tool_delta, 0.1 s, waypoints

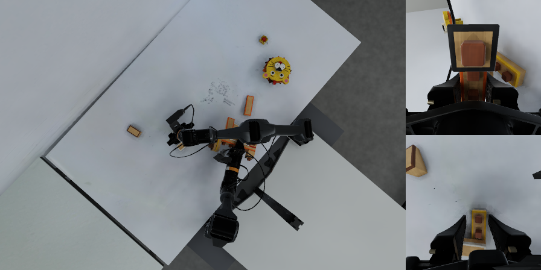R -122 1316 67, -26 96 11, 75 13 65, 47. L 156 1265 27, 25 31 92, -24 94 -25, 31. Camera 1340, 0 100 4, 100 0 0

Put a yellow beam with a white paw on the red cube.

R501504505499500500501 L500500500499500500469
